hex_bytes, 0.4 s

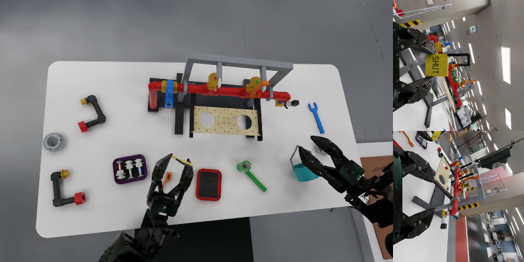R 433 642 152, -62 27 74, 79 28 55, 65. L 63 694 104, 31 -25 92, 91 35 -22, 53. Camera 850, 16 95 25, 99 -16 0

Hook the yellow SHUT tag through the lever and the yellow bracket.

7049676E75DFA305304D766A60C9CBA0559A577ABE
